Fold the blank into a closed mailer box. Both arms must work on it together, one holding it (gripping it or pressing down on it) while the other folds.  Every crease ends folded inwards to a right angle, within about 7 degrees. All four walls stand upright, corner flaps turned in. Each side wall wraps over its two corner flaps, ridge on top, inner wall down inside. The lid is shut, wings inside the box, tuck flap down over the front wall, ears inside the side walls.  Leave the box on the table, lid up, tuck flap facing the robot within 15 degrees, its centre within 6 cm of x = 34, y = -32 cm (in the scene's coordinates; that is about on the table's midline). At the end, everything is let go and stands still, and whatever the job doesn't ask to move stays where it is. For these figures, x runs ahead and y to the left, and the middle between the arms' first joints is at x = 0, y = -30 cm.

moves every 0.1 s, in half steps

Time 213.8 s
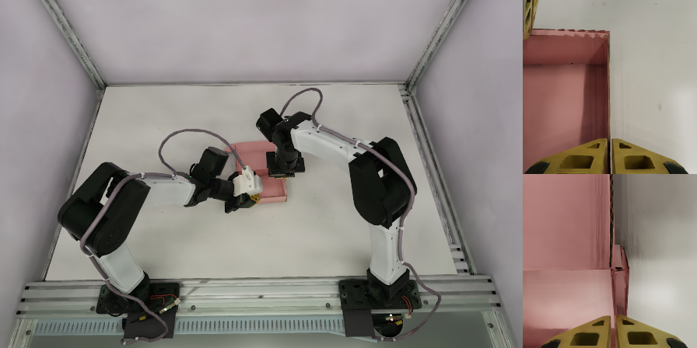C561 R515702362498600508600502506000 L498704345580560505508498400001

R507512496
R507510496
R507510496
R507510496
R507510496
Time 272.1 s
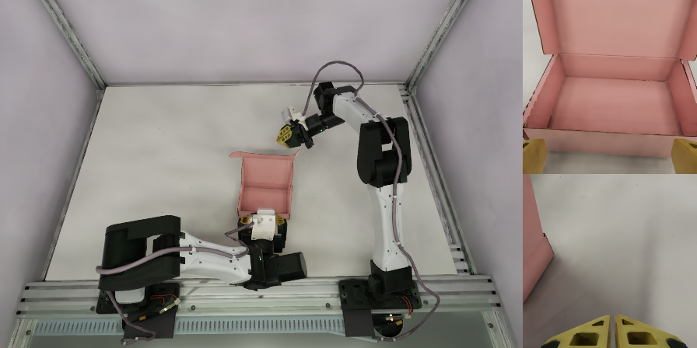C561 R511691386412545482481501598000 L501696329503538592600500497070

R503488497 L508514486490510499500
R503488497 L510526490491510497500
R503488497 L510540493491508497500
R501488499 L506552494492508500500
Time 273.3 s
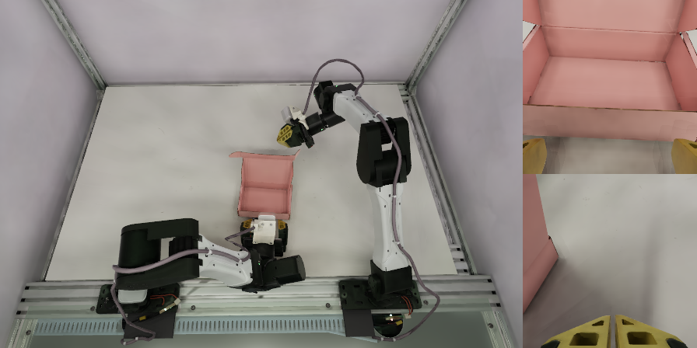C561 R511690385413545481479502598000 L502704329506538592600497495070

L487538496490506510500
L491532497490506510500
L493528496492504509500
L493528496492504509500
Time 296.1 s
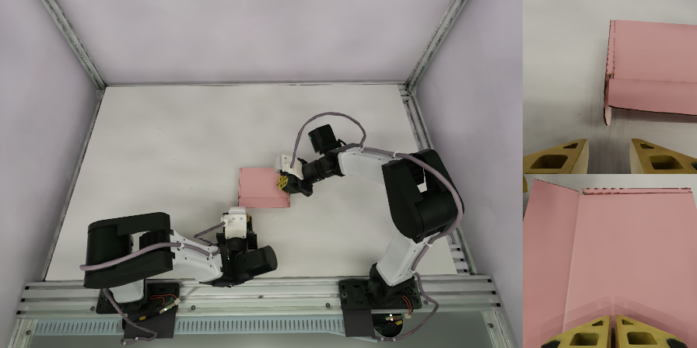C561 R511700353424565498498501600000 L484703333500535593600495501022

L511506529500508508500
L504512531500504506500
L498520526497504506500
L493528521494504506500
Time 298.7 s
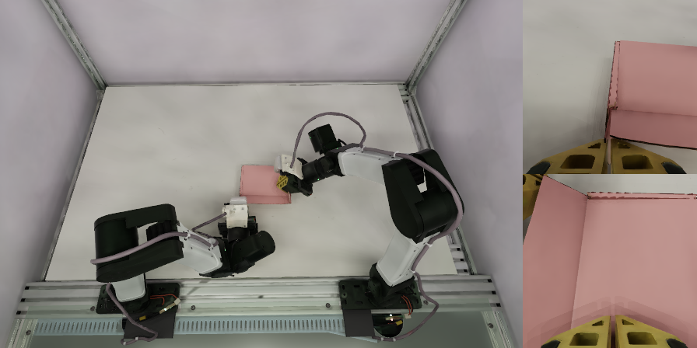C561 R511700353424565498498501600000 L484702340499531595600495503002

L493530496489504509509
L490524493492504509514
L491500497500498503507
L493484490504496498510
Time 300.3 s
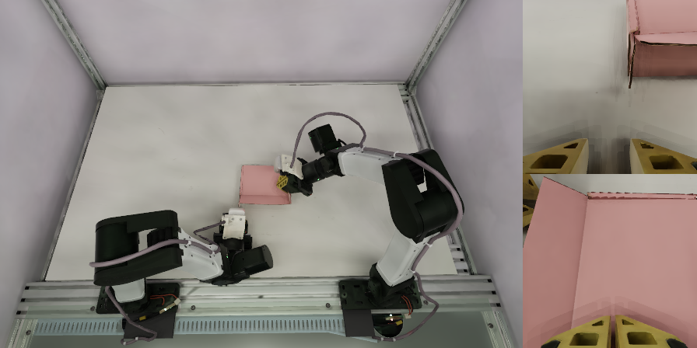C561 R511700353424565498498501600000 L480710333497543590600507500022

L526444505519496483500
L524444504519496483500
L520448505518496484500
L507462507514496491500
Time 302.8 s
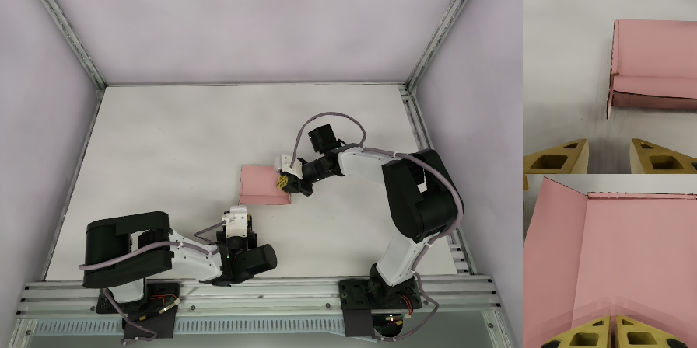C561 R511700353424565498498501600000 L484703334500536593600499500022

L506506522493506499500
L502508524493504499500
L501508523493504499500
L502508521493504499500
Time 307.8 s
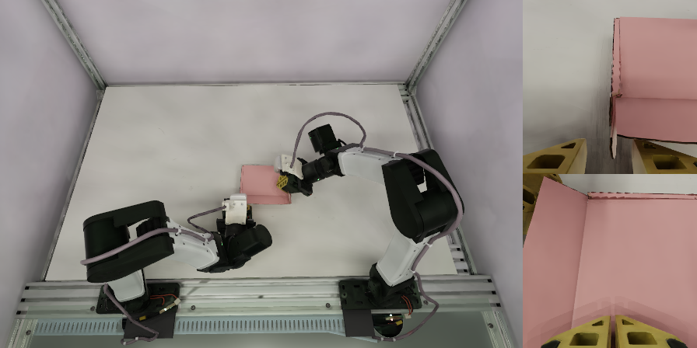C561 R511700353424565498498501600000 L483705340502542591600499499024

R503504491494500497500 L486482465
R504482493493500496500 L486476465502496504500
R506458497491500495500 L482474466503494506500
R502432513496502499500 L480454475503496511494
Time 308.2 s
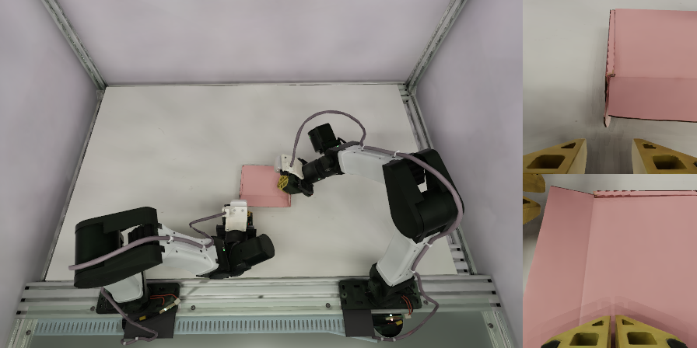C561 R511699352425566495498505600000 L484703335503544590600499498023

R498414526 L476432485503496514494
R502418524500514503514 L491408495503500508490
R508428521494528506506 L507396498504504504493
R520448508486544509500 L518418504503526506494
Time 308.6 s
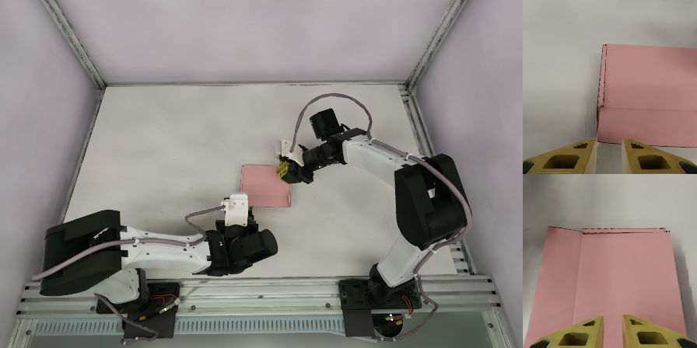C561 R510687356423564500504504600006 L486689335505543590600495496012

R530464501480556509500 L524446507503548511500
R537482493478562509506 L520480508499564516500
R537486499478566509506 L519498512499572516500
R537482505480568509506 L523506508498576514500
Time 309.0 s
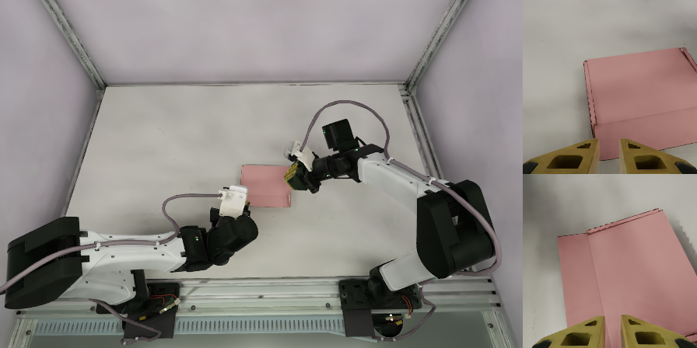C561 R515685350423563509526518595007 L486686337521545587597501476010

R538480509483568509500 L530504504496580510500
R538480509483570509505 L533500501496580507500
R540484510485570507500 L534498496494582506500
R541486509483570506505 L532498492496582504500
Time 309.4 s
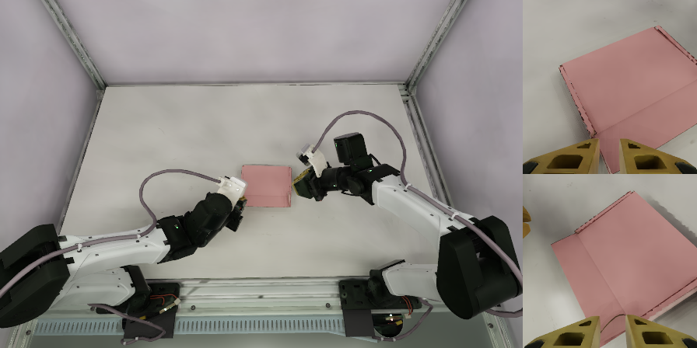C561 R521683346427563526555531577013 L486688341544553572584505445010

R541486506483570506500 L529500489496582504500
R543486505487568505506 L527498487496582502500
R542490499490564502500 L527496487496582502500
R535496501504540484500 L527494487494582503500
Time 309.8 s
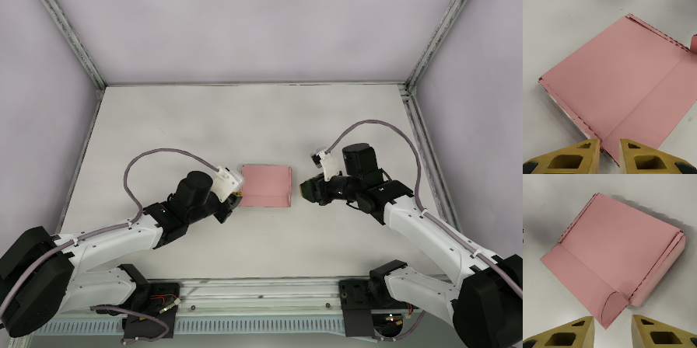C561 R527681344435564541573537557019 L485689345561557555564505423010

R530506498516520466500 L527498487493582504500
R524512498523502450500 L521506484490580504500
R521506501528494444500 L517512480487580505500
R521494507535490443506 L511512477486578506500
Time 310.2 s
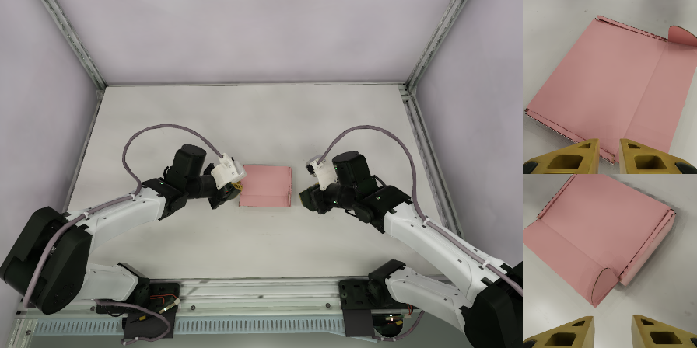C561 R528684339448574543577519560021 L486688349572562532537504407010

R519480515541488442506 L508510474485578505500
R517476517541488442506 L508506483486572503491
R517474517541488442500 L508504491486568500491
R517476517541488442500 L520516502489550497500
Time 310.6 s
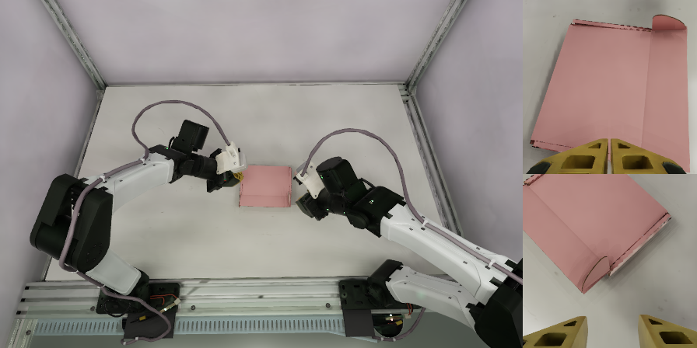C561 R527684338460578548572494569027 L487688354574566512512504401000

R519480515541488442500 L530526509491534495500
R519482515540488441500 L540544502491522495500
R516482515538490443500 L550550503490514493500
R515480517538490443506 L540544496491512492500
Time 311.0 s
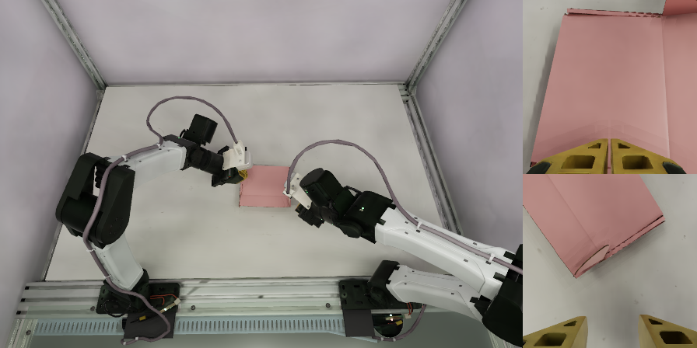C561 R527684335474579555557467575027 L489695358574568503502502400000

R513478515540490444506 L534534491494510492500
R514476514541488442506 L522520491496508490500
R514474514541488442500 L518516490496508490500
R513472515541488442500 L515516484493508493500
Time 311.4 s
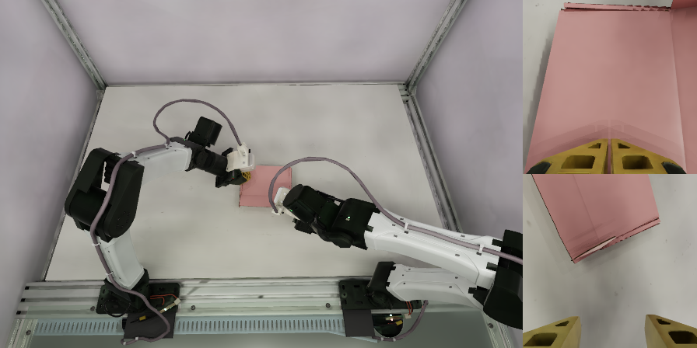C561 R527684333488576564533442575035 L492699359574568502500502400000

R512472514543490444500 L514514480491508492500
R506472511541486445500 L514510480491506492500
R503474508540484444500 L514508480491508492500
R499476513533476445506 L514510480491508492500
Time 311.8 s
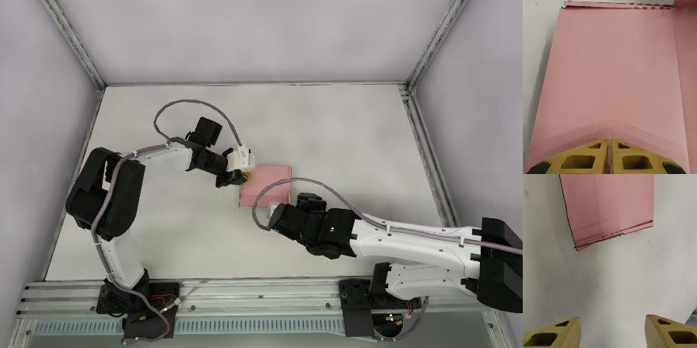C561 R526685331498569572506428569037 L492699359574567501500502400000

R495480514527470446506 L512510478491508492500
R493482519521466446506 L511508480493506493500
R491486519519462446500 L510504484494506494500
R489486520517462447500 L507504487496504496500
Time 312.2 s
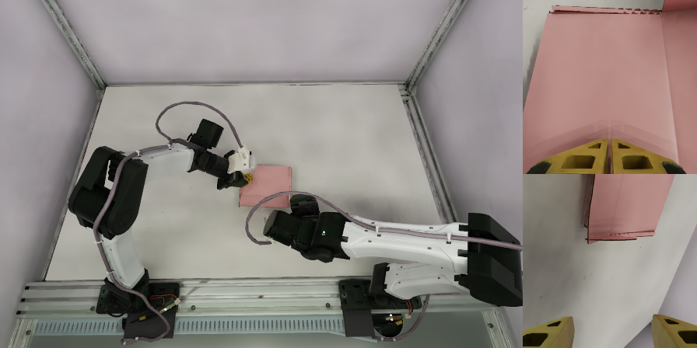C561 R526686331501567574475429565043 L493700358576565498498499400000

R486486523516462449500 L501504493
R484488523516462452505 L500502497
R482488524516460452505
R482488524516460452505
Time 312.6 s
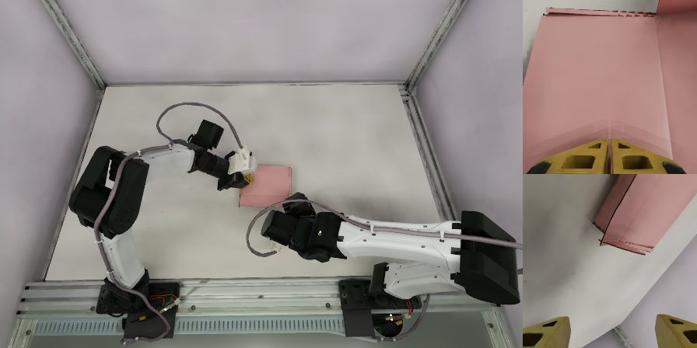C561 R525687331501567574445438557048 L494700357577564496497498400000

R485490524516462452500
R486494523514462450500
R488494524514462450500
R488494524514464450505
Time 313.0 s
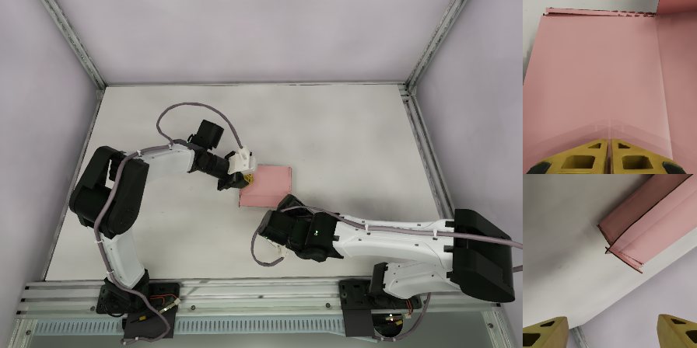C561 R523688332500567574422454542051 L494700357577564496497498400000

R489496523514466453505
R493496521515476464500
R496492521514486477500
R499490521514496486500
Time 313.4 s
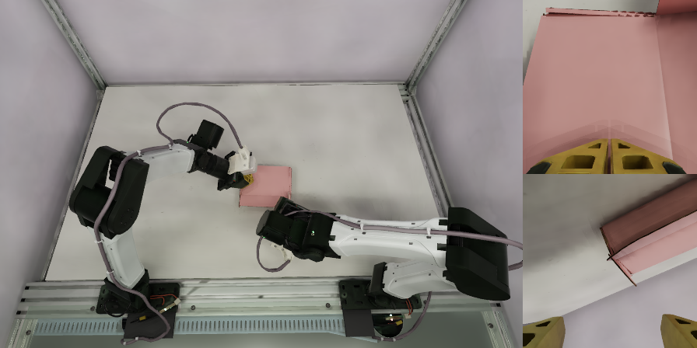C561 R521689332500567574410467530054 L494700357577564496497498400000

R503490520514500491500
R503490520514504494500
R503488520514504497500
R503488520514506497500
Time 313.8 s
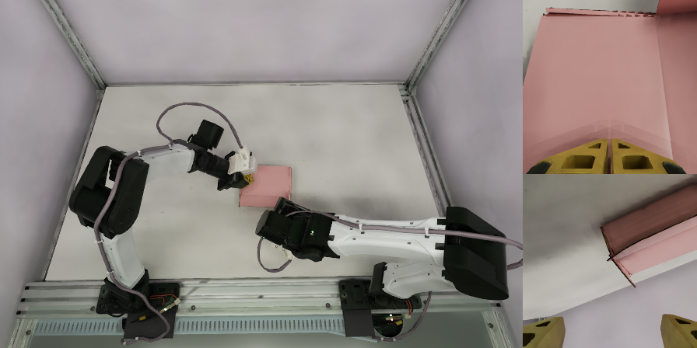C561 R521689333501566575409469528054 L494700357577564496497498400000

R503490517513506498500
R502492513510504498500
R502492507506502500500
R502496504
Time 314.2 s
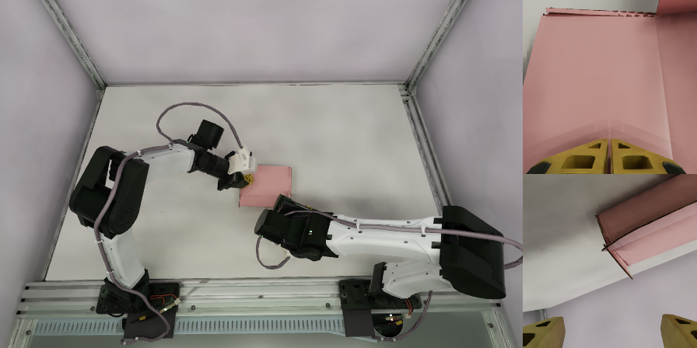C561 R521688335502563578410468528054 L494700357577564496497498400000

hold
hold
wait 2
R499518499487506507500
R496534499475510512500
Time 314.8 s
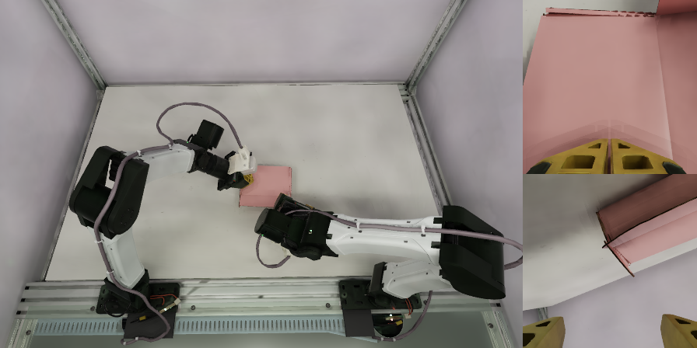C561 R522689336504563578410468530054 L494700357577564496497498400000

R494538506476510513500
R486530509482506513500
R482520510489500512500
R478518512492498512500
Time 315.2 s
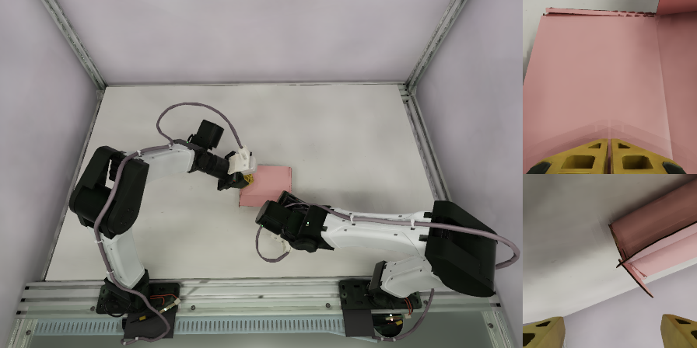C561 R524693338507567574412469536054 L494700357577564496497498400000

R480520512493496510500
R482522510493496507500
R486520506492496506500
R490524502492496503500
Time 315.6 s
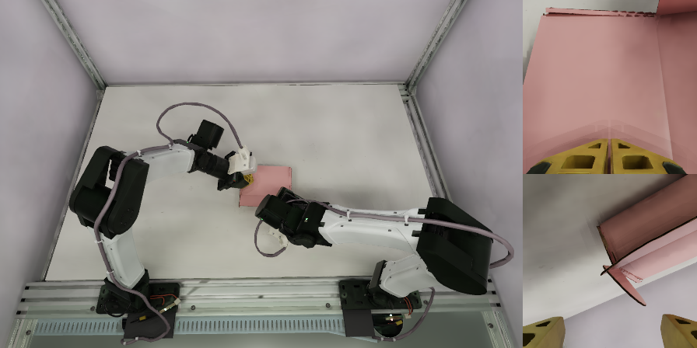C561 R522694341506567574413466537054 L494700357577564496497498400000

R493526502492494503500
R494528500492496503500
R497528497490496502500
R498524493492496500500
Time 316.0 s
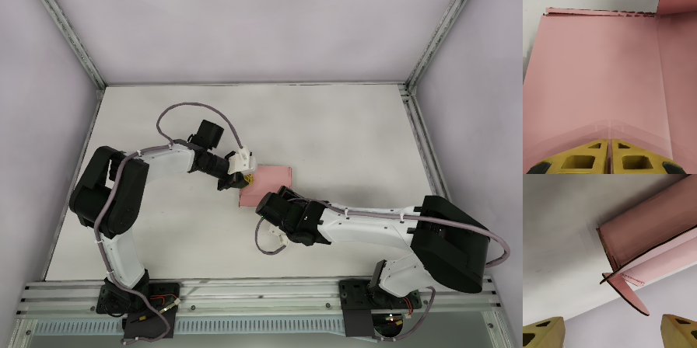C561 R523695342506567574414466537054 L494700357577564496497498400000

R498522490490496502500
R497520489490496502500
R497518489490496502500
R496518490490496502500
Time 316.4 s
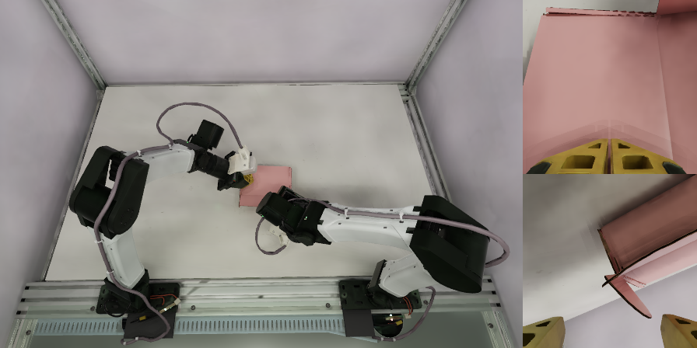C561 R523696342506567574413467537054 L494700357576564496497498400000

R496518490490496502500
R497516492493496502500
R498512493
R498506496
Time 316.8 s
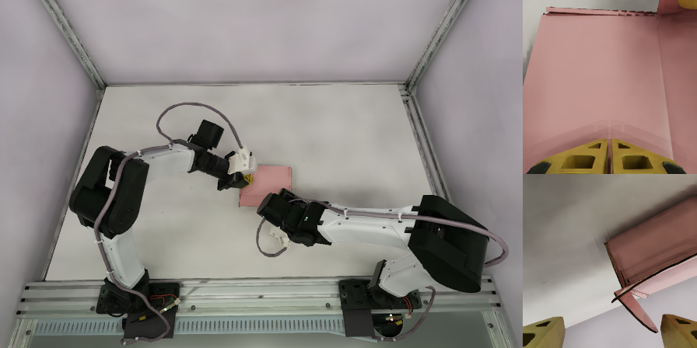C561 R523698341504570571413468537054 L494700357576564497497498400000

hold
hold
hold
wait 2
R500498503506510511500
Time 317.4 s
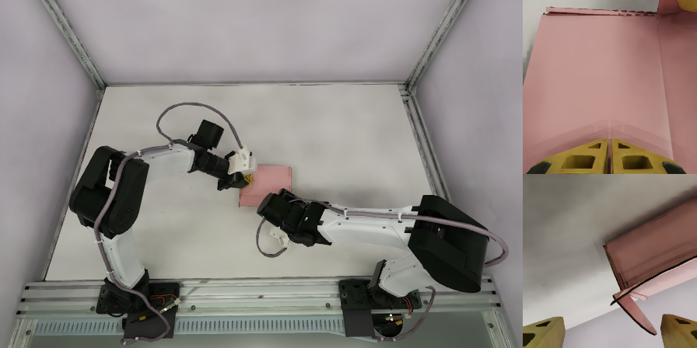C561 R522698341504570571413467537054 L494700357576564497497498400000

R499496504510520524500
R502496504512526528494
R504494504515530531494
R506490506518532531493
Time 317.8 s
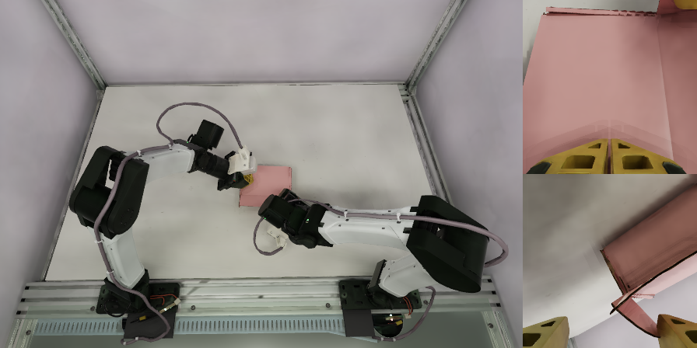C561 R523699341503569572421457544049 L494700357576564497497498400000

R509490505519530529500
R506488506519530529494
R503486506521530531495
R500484506522528532494
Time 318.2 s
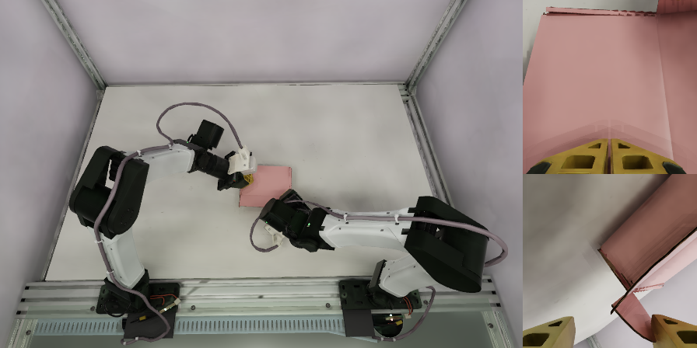C561 R523700341504565576433445550041 L494700357576564497497498400000

R500486506523528533500
R503488506525526532500
R502486507525526532500
R502486507525526532494
